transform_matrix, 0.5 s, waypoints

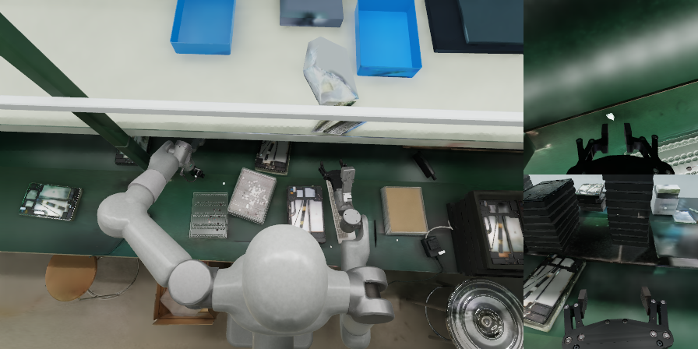R 459 -217 198, 95 15 -29, 16 -99 1, 71. L 445 373 40, 0 0 -100, -28 -96 0, 21. Camera 61 46 1282, 30 2 -95, 4 -100 -1
right matrix: 0.286 0.156 0.946 0.459 0.056 -0.988 0.146 -0.217 0.957 0.011 -0.291 0.198; gripper: 0.071
left matrix: 0.961 -0.278 0.000 0.445 -0.278 -0.961 0.003 0.373 -0.001 -0.003 -1.000 0.040; gripper: 0.021

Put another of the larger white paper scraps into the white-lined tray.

left matrix: 0.963 -0.271 0.000 0.447 -0.271 -0.963 0.004 0.379 -0.001 -0.004 -1.000 0.034
